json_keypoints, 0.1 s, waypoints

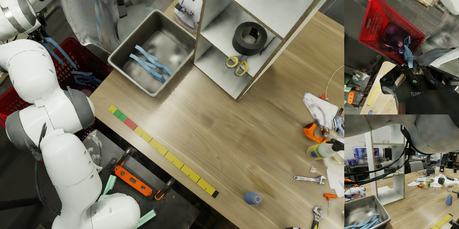R 341 684 300, 0 -1 -100, 86 51 0, 19. Camera 224 -94 1320, 19 15 -97, 64 -77 1
{"arm": {"points": [340.8, 685.1, 420.4, 324.2, 674.4, 300.4, 358.1, 694.4, 300.4]}}

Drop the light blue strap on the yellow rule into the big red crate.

{"arm": {"points": [342.6, 683.3, 420.4, 308.5, 663.2, 300.5, 376.4, 702.6, 300.3]}}
